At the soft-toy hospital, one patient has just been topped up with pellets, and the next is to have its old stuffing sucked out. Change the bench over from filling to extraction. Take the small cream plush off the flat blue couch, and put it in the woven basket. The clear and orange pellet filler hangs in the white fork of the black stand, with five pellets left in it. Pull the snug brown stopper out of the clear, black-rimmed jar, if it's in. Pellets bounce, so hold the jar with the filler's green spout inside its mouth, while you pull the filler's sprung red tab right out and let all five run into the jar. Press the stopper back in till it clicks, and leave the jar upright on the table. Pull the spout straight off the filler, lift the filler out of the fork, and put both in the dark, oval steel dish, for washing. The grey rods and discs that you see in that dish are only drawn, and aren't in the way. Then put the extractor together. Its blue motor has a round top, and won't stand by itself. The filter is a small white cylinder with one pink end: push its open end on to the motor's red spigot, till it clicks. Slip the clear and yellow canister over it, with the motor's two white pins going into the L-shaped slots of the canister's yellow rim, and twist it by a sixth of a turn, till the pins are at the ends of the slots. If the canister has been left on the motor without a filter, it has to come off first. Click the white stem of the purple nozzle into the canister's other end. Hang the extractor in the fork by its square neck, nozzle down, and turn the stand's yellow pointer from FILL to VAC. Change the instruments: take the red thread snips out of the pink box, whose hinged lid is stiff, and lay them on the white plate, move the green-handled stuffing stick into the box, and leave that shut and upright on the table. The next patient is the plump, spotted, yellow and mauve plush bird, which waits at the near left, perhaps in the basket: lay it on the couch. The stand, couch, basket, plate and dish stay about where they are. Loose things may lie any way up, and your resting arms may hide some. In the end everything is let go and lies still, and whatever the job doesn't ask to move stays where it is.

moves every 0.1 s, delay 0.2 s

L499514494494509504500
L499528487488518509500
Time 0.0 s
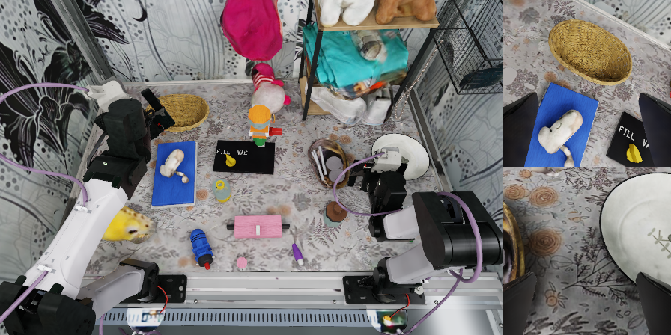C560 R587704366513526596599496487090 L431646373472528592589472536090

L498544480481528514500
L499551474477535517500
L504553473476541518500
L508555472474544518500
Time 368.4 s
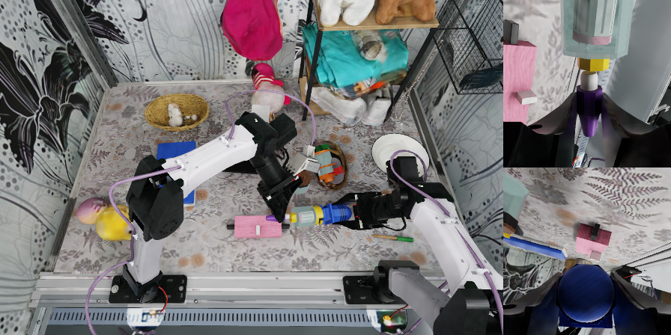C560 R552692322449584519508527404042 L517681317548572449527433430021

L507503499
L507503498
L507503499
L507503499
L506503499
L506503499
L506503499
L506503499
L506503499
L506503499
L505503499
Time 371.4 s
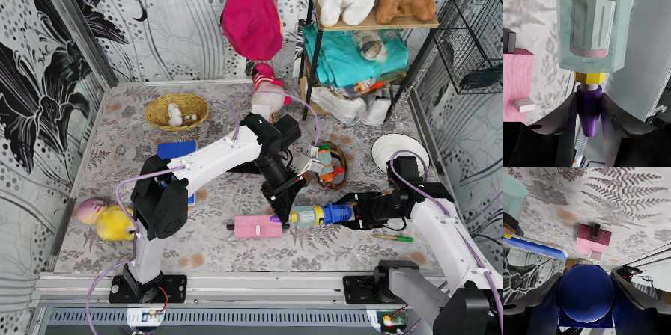C560 R552692323449584519508527404042 L520681317548571448527432432021

R496497498500499503490 L511501503502501496490
R495496497499499504490 L512501504503501495490
R493494496499498505490 L513500505503501494490
R492494496499498506490 L514501506503501494490
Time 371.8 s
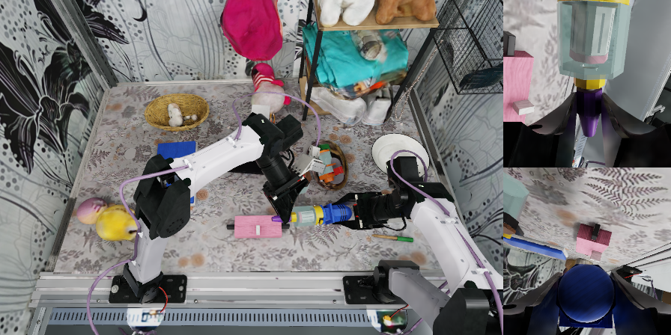C560 R552692322449584519508527404042 L521681317548571448527432432021

R492494496499498506490 L513501506503500494490
R492494496499498506490 L512501506503500494490
R492494496499498506490 L512501506503500494490
R492494496499498506490 L512501506504501494490
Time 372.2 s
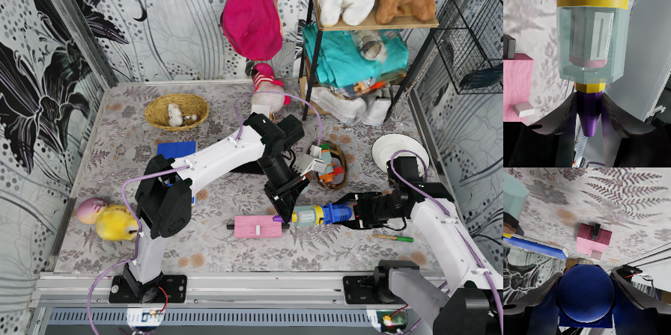C560 R552692323449584519508527404042 L521681317548571448527432432021

R492494496499498506490 L512501506504501494490
R492494496499498506490 L512501506504501494490
R493494496499498505490 L512501506503500494490
R493494497500498505490 L512501506503500494490
R493494497500498505490 L512501506503500494490
R493494497500498505490 L512501506504501494490
R493494497500498505490 L512501506504501494490
R493494497500498505490 L512501506504501494490
R493494497500498505490 L512501506504501494490
R493494497500498505490 L512501506504500494490
R493494497500499505490 L512501506503500494490
R493494497500499505490 L512501506504501494490
R493494497500499505490 L512501506504501494490
R493494497500499505490 L512501506504501494490
R493494497500498505490 L512501506503500494490
R493494497500498505490 L512501506503500494490
R493494497500499505490 L512501506504501494490
R493494497500499505490 L512501506504501494490
R493494497500499505490 L512501506504501494490
R493494497500498505490 L512501506504500494490
R493494497500498505490 L512501506503500494490
R495496498500499504490 L509501504503500496490
R497497499500500502490 L506501503502500497490
R499499500500500501490 L503501501501500498490
R501500501500501500490 L501501500500500500490
L500501500
R503501502501501498490 L498501499500500501490
R505503503501502497490 L495501497499500503490
R505503503501502497490 L495501497499500503490
R505503503501502497490 L495501497499500503490
R505503502500502497490 L495501497499500503490
R505503502500502497490 L495501497499500503490
R504503502500502497490 L495501497499500503490
R505503502500502497490 L495501497
R505503502500502497490 L495501498
R505503503500502497490 L495501498
R505503503501502497490 L495501498
R505503503501502497490 L496501498
R505503503501502497490 L496501498
R505503503501502497490 L496501498
R505503503501502497490 L496501498
R504503503501501497490 L496501499
R504503503501501497490 L496501499
R504503502501501497490 L496501499
R504503503501501497490 L497501499
R504503502501501497490 L497501499
R504503502501501497490 L497501500
R504503502501501497490 L497501500
R504503502500501497490 L497501500
R504503502500501497490 L497502499
R504503502 L497501500
R504503502 L497501500
R504503502 L498501500500500501522
R504503502 L500500500500500500522
R503503502 L500500500500500500521
R503503502
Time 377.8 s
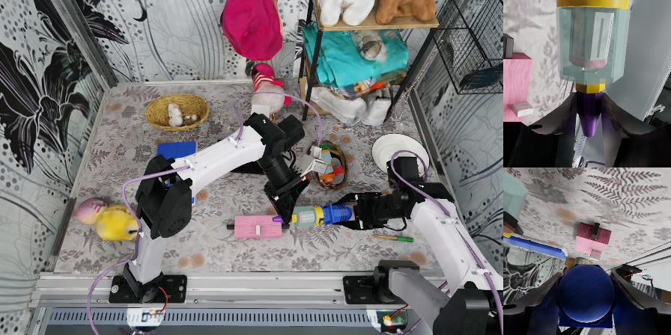C560 R552692322449584519508527404042 L521681316547571447527432432030

R503503502
R504503502
R504503502 L492490508
R504503502 L485480515
R494490507506497491490 L476473522501499501500
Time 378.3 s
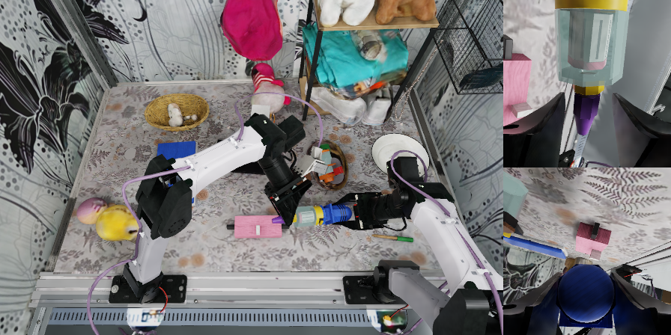C560 R552692322449584519508527404042 L522681316547571447527432432041

R485476512512493484490 L467471526501497502500
R476461518519490478490 L448478530503489506500
R473451523523490475490 L435486531506483509500
R476450526524492472490 L422491533510477511500
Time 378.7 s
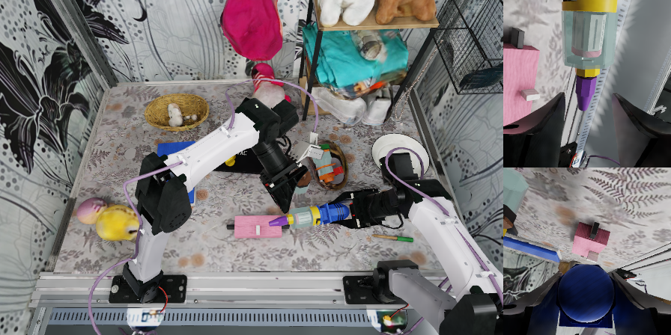C560 R547686324455587521521534408042 L517673325551571451528433432041

R479453528524494469490 L416488534514474511500
R479455531526494467490 L418486537517472511500
R480454532529494465490 L421491539517472512500
R480459534532493464490 L425497536514473512500
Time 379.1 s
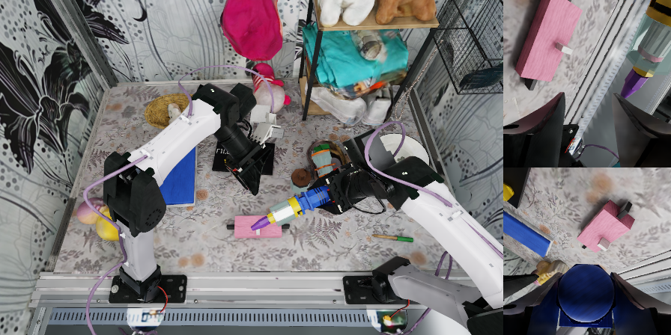C560 R535671328467588534543546422042 L497671335554578468548441436041

R480463536534492463490 L428502533512474512500
R481473538536491462490 L436502529511477511500
R480479540537489461490 L443501525510479511500
R479483541539488461490 L453499519509483509500
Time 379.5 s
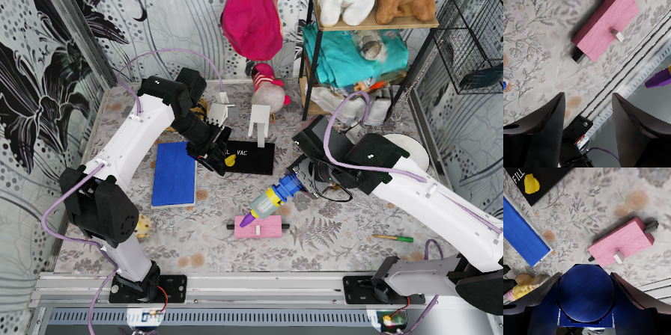C560 R522660334485584552568547443042 L476668346552585494570454445041

R476483542541487462490 L459500515508486508500
R474480542541487466490 L471501507505490506500
R472476542541487469490 L480502502503494505500
R475472541539490473490 L488502498502496503500
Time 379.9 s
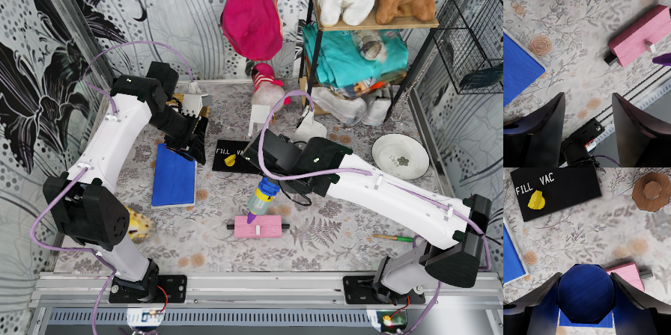C560 R512661340500571570591530470042 L463667354546588509581463454041

R478472539536492476490 L491502496501498503500
R487477541530496480490 L491502496501498503500
R494482543525499484490 L491501496501498503500
R502485544519502489490 L491501495501498502500
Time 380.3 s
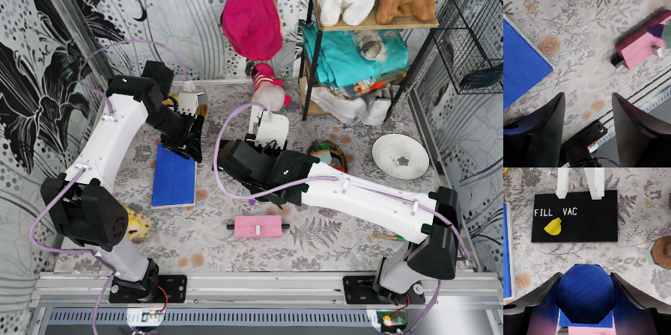C560 R502659349498550586599514494042 L462667355544589511582465455041

R507485545515505493490 L491501495501498502500
R512486536512507496490 L491501495501498502500
R510488523510507497490 L492501495501498502500
R506488511509505498490 L492501495501498502500
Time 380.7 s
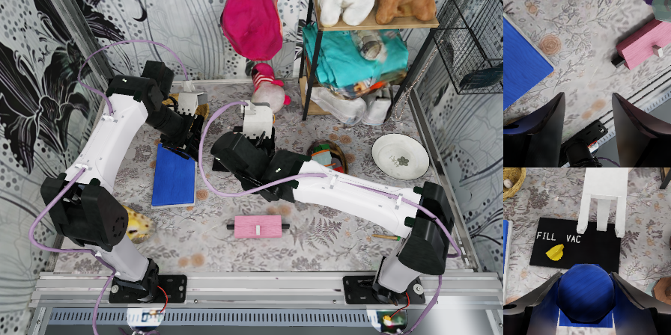C560 R500658360498540592600504501042 L461667355544589511582465455041

R505489507508505499490 L492501495501498502500
R505490506507505499490 L491501495501498502500
R506491506507506499490 L491501495501498502500
R506492506507506499490 L492501496501498502500
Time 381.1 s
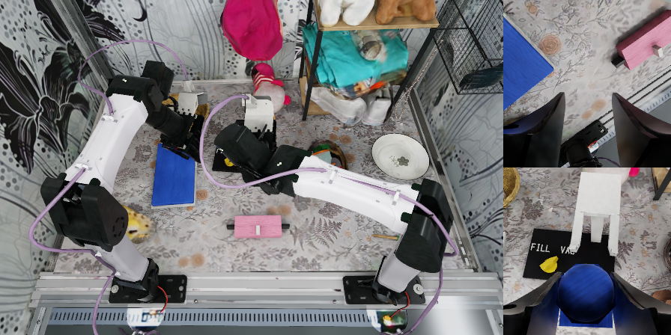C560 R500657362498539592600503501042 L461667355544589511582465455041

R506492506507506500490 L493501498
R506492506507506500490 L493501498
R506492505507506500490 L494501498
R507492505507506499490 L494501497
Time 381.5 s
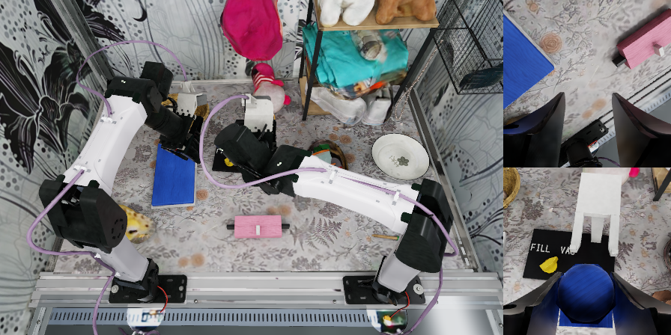C560 R500657362498538592600503501042 L461667354544589512583465455041

R507492505507506499490 L494501498
R507493505506506499490 L494501498
R507492505506506499490 L494501498
R507492505507506499490 L494501497
R507492505507506499490 L494501497
R507493505506506499490 L494501498
R507493505506506499490 L495500499
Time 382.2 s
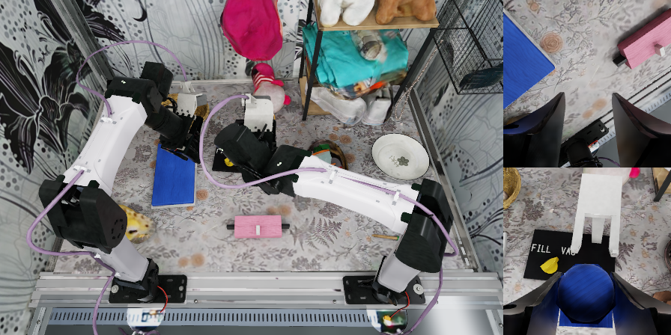C560 R500657362498538592600503501042 L461667354543589512583466456041

R507493505506506500490 L495500499
R507493505506506500490 L496500499
R507493505506506499490 L496500499
R507493505506506500490 L496500499
R507493505506506500490 L496500499
R507493505506506500490 L496500499
R507492505506506500490 L496500499
R507493505506506500490 L497500499
R507493505506506499490
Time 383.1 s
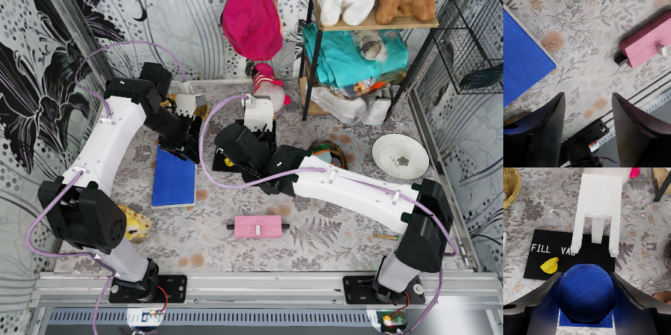C560 R500657362498538592600503501042 L460667354543590513583467456041

R507493505506506499490
R508493505506506499490
R508493505506506499490
R508493505506506499490
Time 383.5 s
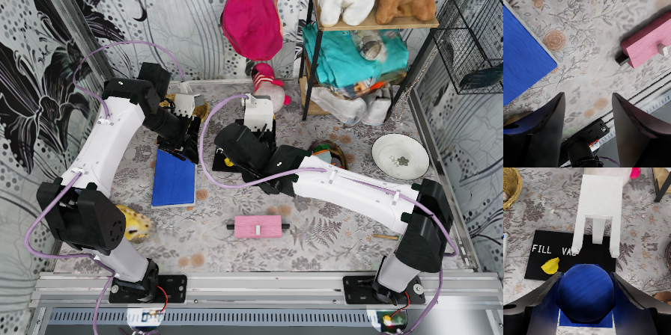C560 R500657362498538592600503501042 L459667354542590513584467456041

R508494505506506499490
R508494504506506499490
R508495504505506499490
R508495503505506498490
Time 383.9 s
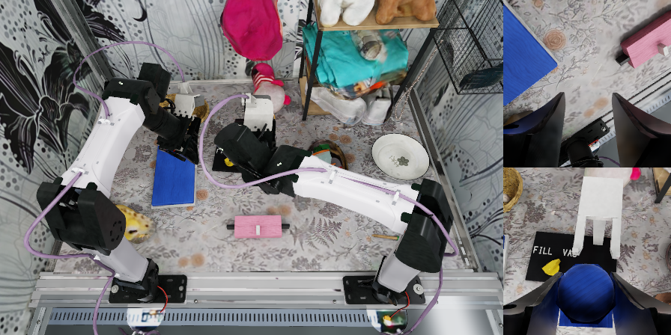C560 R500657363498537593600504501042 L459667354542590513584467456041

R508495503505505498490
R508495503504505498490
R508496503504505498490
R508496503504505498490
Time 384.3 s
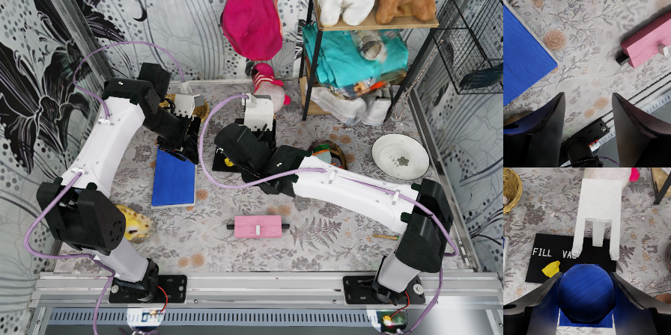C560 R500656363498536593600504500042 L459667354542590513584467456041

R508496503504505498490
R508496503504505498490
R508496503504505498490
R508496502504505498490
R507496502504505499490
R505497501503504499490
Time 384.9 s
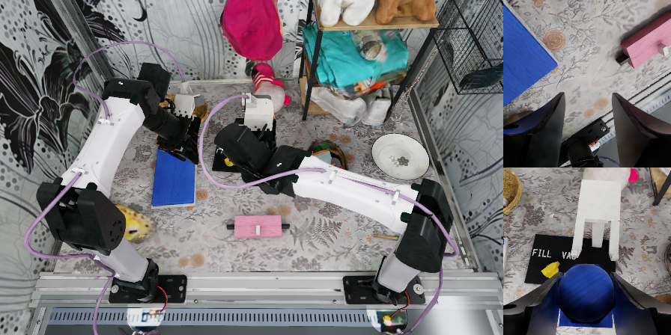C560 R500656363500535594600503499042 L459667354542590513584467456041

R504498501502503499490
R503498500
R502498500
R502498500
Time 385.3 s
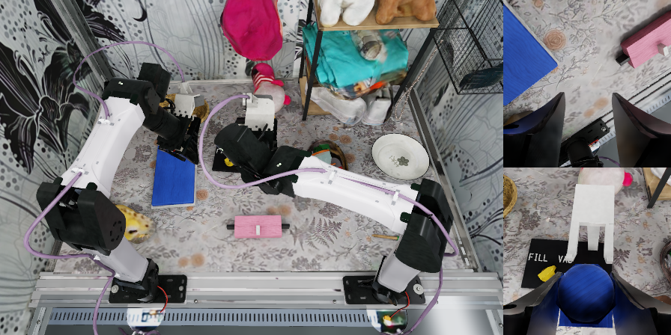C560 R501656364501534594600503498042 L459667354542590513584467456041

R502499500
R502499506502502500490
R501499511502503499490
R501499515503504499490
R500500516503504499490
R502495516503504500490
R503489513504504502490
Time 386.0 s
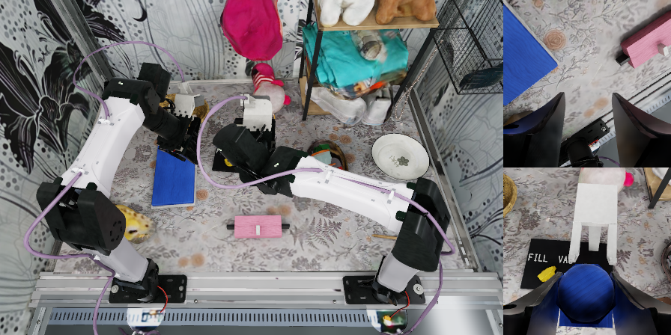C560 R500658365502534594600501498042 L459667354542590513584467456041

R503485510504503503490
R501488507504503503490
R501492506503503503490
R502492506503503502490
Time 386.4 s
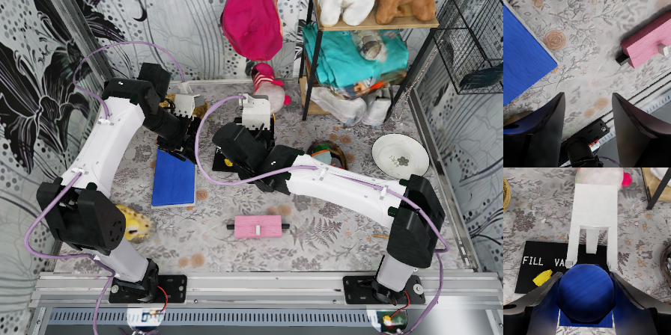C560 R500659367503534594600500497042 L459667354542590513584467456041

R502496506503503502490
R503499505503503502490
R503500505502503501490
R504501504502503500490
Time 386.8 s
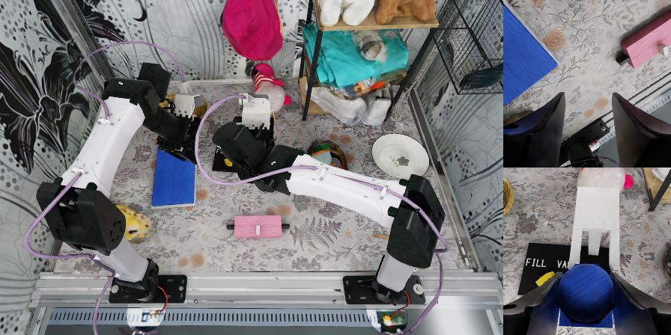C560 R500658367502533594600502497042 L459667354542590513584467456041

R505500504501503500490
R505500504501503500490
R505500504
R505500504
R505500504501503500490
R505500504
R505500504
R505500504
R505500504501503500490
R505500504
R503500503
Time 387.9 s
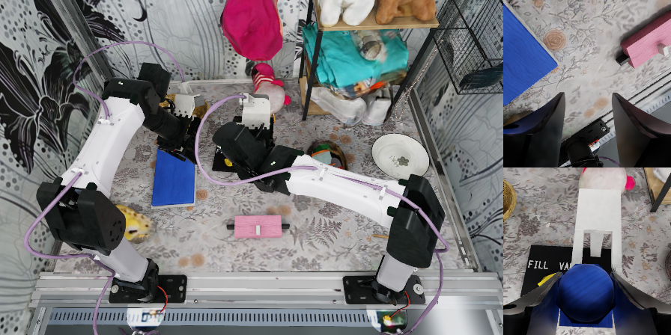C560 R500659368503532595600503496042 L459667354542590513584467456041

R502500501
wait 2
R502497500
R503493499
R504491499
R504488498501502500490
R505488498
R505488499
R504488498
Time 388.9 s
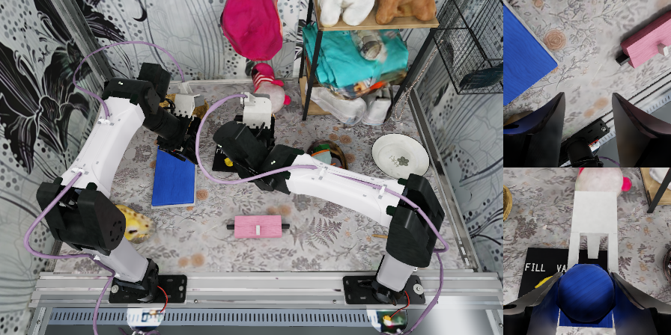C560 R501659368504532595600502495042 L459667354542590513584467456041

R504488498
R504488498
R504488499
R504488499
R504488499
R502489499
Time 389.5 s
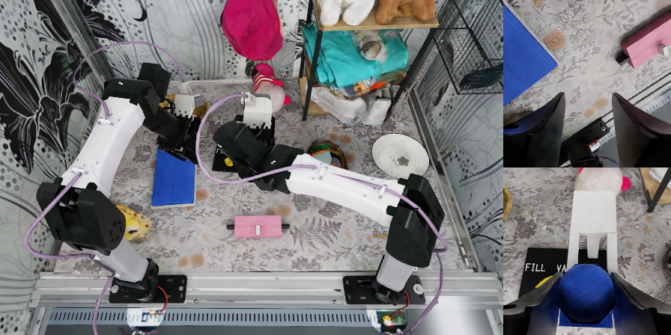C560 R501659368505532595600502494042 L459667354542590513584467456041

R500488499
R500488499
R499488499
R499488499
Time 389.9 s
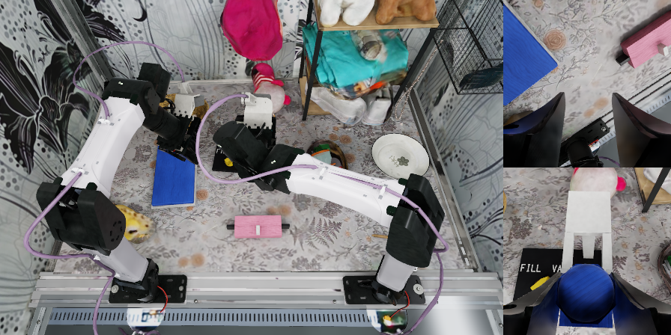C560 R502659368507532594600501493042 L459667354542590513584467456041

R499488499
R499488499
R499488499
R499488499
R499488499
R499489499
R498490499
R499492500
R499493500
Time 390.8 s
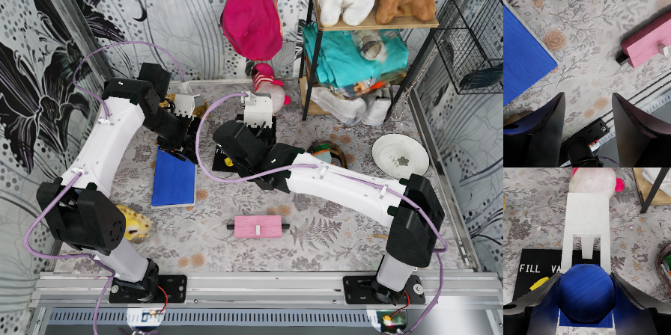C560 R502658368507532594600500493042 L459667354542590513584467456041

R499493500
R498493500
R498493500
R498493500
R498494500
R498494500
R498494500
R498494500
R498494500
R498494500
R499494500
R499494500
R499495500
R499495500
R499495500
R499495500
R499495500
R499495500
R499495500
R499495500
R500495501
R500495500
R500497500
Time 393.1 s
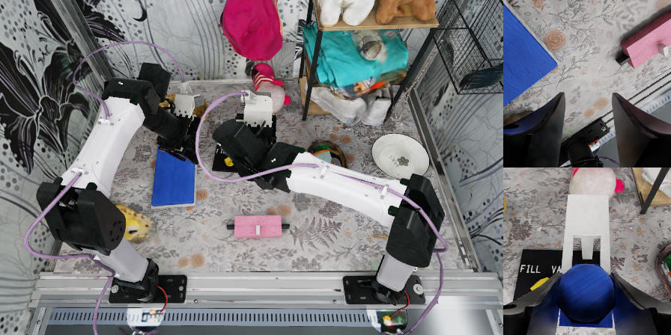C560 R502657368507532595600501493042 L459667354542590513584467456041

hold
R501506499
R501508499
R501508499
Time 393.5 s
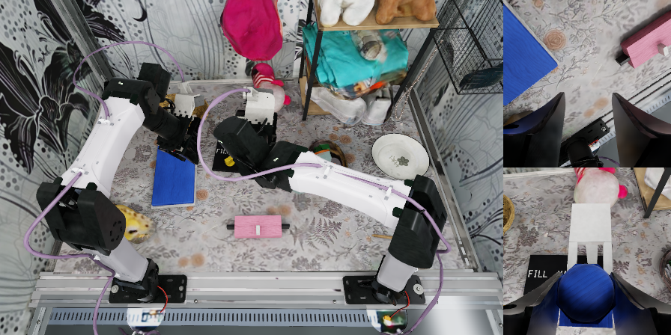C560 R502654368506530595600504493042 L459667354542590513584467456041

R501508499
R501508500
R501508500
R501508500
R501509499498500498490
R501509499498500497490
R501509499498500497490
R501509499498499497490
R501509499498500497490
R501511500498499497490
R500512501498499498490
R500514502498499498490
R499517501498499497490
R500520501498499497490
R501523501497499496490
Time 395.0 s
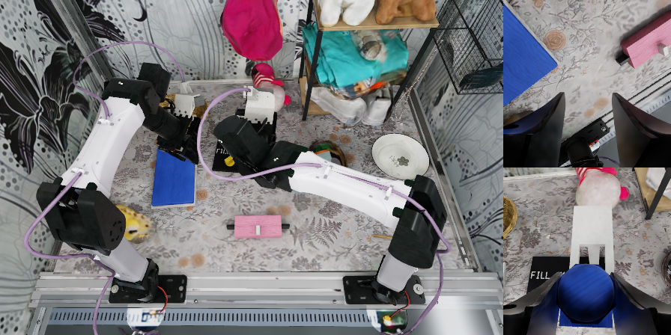C560 R501653369505529595600506493042 L459667354542590513584467456041

R500523501497499496490
R500523501497499496490
R500523500497499496490
R501523501497499496490
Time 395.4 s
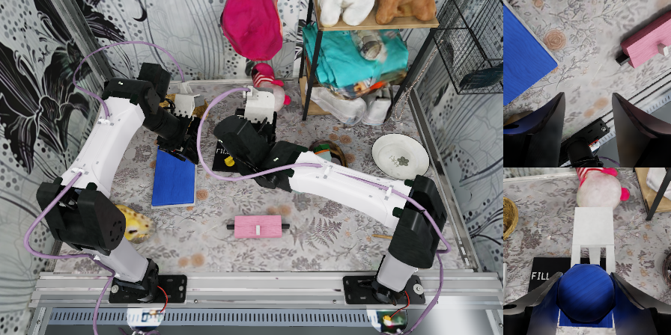C560 R501653369505529596600506493042 L459667354542590513584467456041

R501523501497499496490
R501523500497499496490
R501523500497499497490
R501523500497499497490
R501523500497499497490
R501522500497499497490
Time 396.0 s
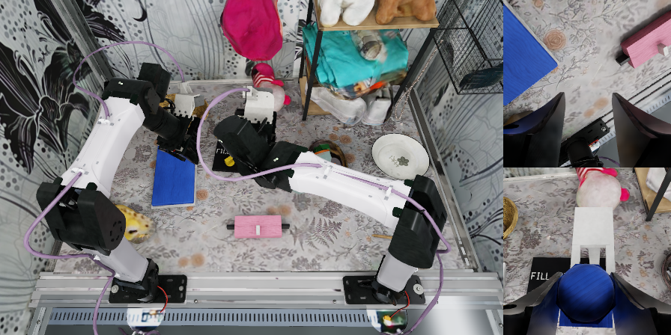C560 R501653369505529596600505493042 L459667354542590513584467456041

R500522500497499497490
R501522500497499497490
R501521500497499497490
R501521500497499497490
R500521500497499497490
R500521500497499497490
R501521500497499497490
R501521500497499497490
R500521500497499497490
R500500500500500500490
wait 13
R500504500
R500507500499500499490
R500508500
R501511500498500498490
R501514500497500497490
R501515500497500497490
R501515500497500497490
R501515500497500497490
R501515500497500497490
R501515500497500497490
R501514500497500497490
R501514500497500497490
R501514500497500497490
R501514500498499497490
R500514500498499497490
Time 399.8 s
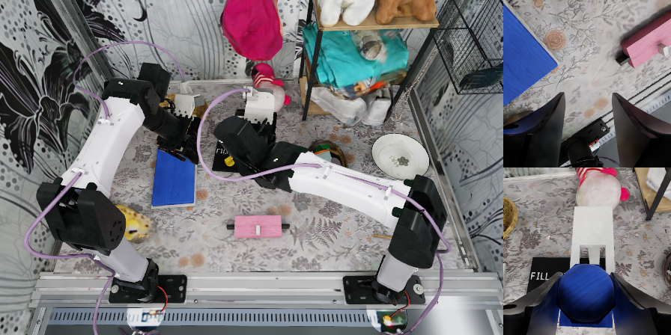C560 R501653369505529596600506493042 L459667354542590513584467456041

R500513500498499497490
R500512500498499497490
R500512500498499497490
R500512500498499497490
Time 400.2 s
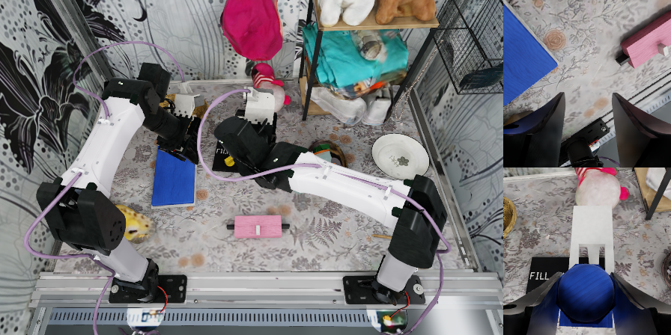C560 R501654369505529596600505493042 L459667354542590513584467456041

R500512500498499497490
R500512500498499497490
R500511500498499497490
R499509500498499498490
R498506500
R497506500
R497506500
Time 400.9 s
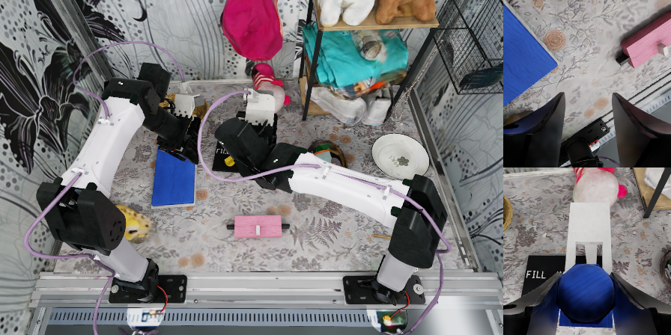C560 R502655369506530595600504493042 L459667354542590513584467456041

R498505500
R498505500
R498505500
R498505500
R498505499
R498505500
R498504499
R499503499
R499503499
R499502499
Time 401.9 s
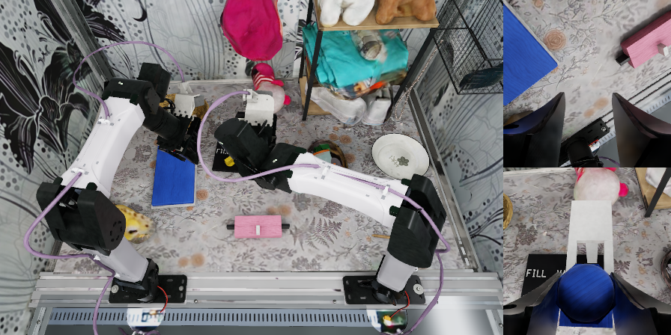C560 R501656369505530595600504493042 L459667354542590513584467457041

R499502499
R499502499
R499502499
R499502499
R499502499
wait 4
R501500502
R501499505500500499490
R501499507
R501499510500500498490
R501498512
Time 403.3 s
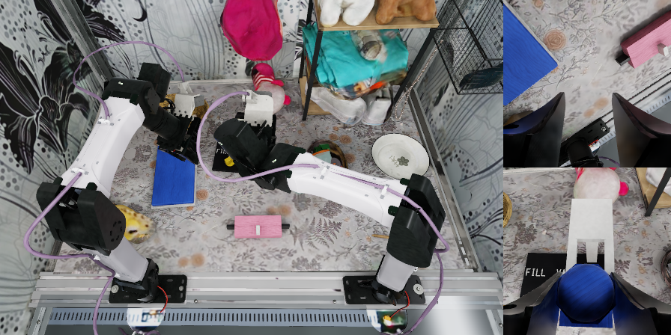C560 R501657369505531595600503493042 L459667354542590513584467457041

R501498514
R501498511
R500498508
R499498506
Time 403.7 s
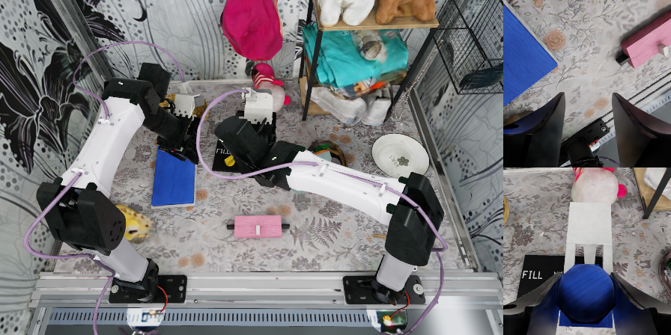C560 R502657371506531595600502493042 L459667354542590513584467457041

R499498505
R499497505
R499498505
R499498505
R499498505
R499498505
R499497505
R499498505
R499498503
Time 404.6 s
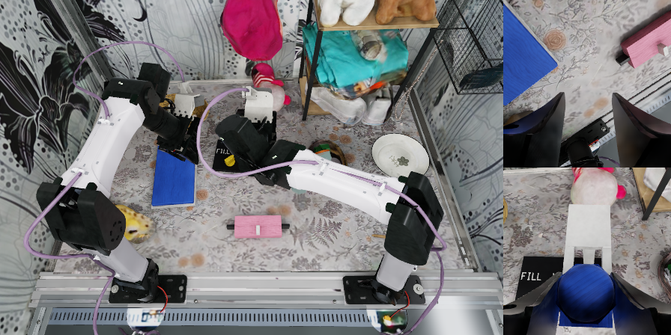C560 R502657372506531595600501493042 L459667354542590513584467457041

R499498502
R499498502
R499498502
R499498502
R498498502
R499498501
R499498501
R499498500
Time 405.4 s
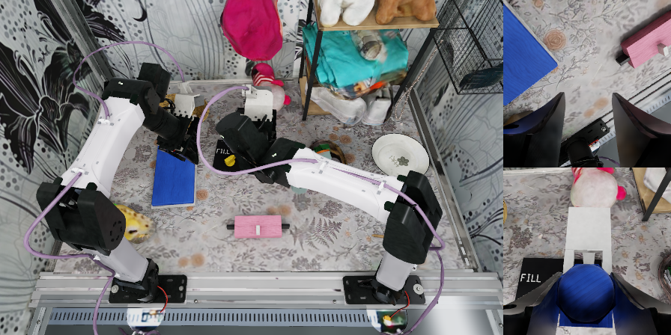C560 R502657373506531595600501493042 L459667354542590513584467457041

R499498500
R499498500
R499498504
R500498508500500500490
R500498512
R501498514
R501499513
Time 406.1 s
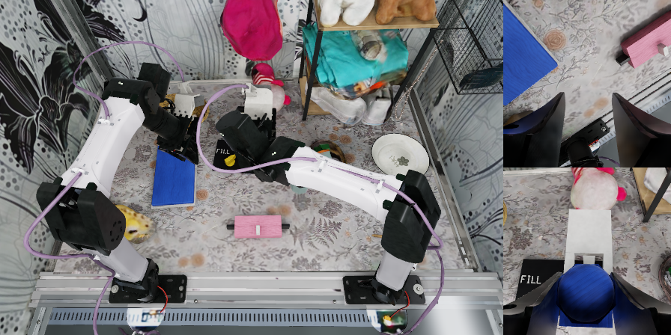C560 R502657374506531595600501493042 L459667354542590513584467457041

R500499512
R500499509
R499499508
R500499508
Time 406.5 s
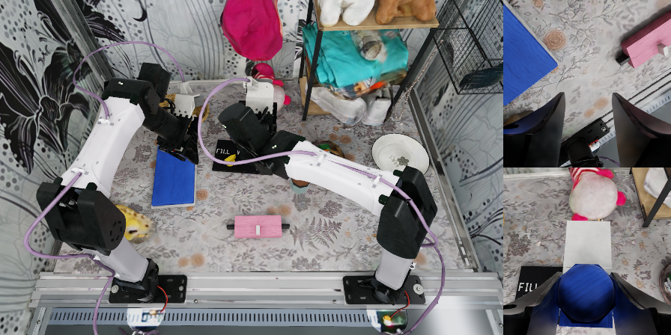C560 R503657378507531595600501493042 L459667354542590513584467457041

R500499508
R500499506
R500499504
R499502501
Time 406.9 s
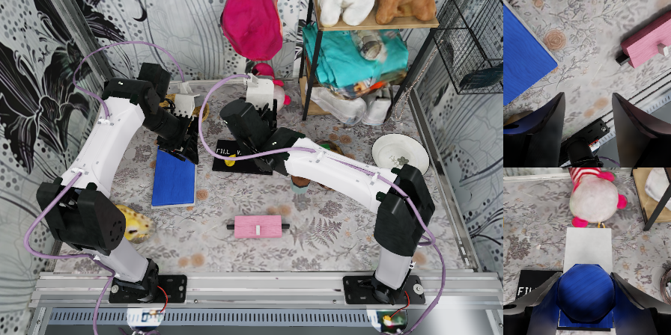C560 R503657381506531595600501493042 L459667354542590513584467457041

R499505501
R499505501
R499505500
R500505500
